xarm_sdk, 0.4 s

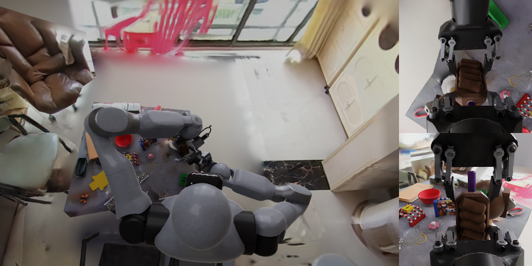R 445 123 152, 61 66 -43, 73 -68 -1, 58. L 456 134 200, 21 23 -95, -73 68 1, 58. Camera -130 -1 1291, 52 3 -86, 8 -100 1
right.set_servo_cartesian([444.8, 122.6, 152.0, -178.8, -64.7, 46.0])
right.set_gripper_position(548)
left.set_servo_cartesian([456.2, 134.4, 199.5, 179.7, 17.9, -133.1])
left.set_gripper_position(548)

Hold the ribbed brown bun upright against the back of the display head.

right.set_servo_cartesian([444.8, 122.6, 152.0, -178.5, -64.8, 45.7])
right.set_gripper_position(411)
left.set_servo_cartesian([456.2, 133.7, 199.9, 179.7, 17.9, -133.1])
left.set_gripper_position(699)
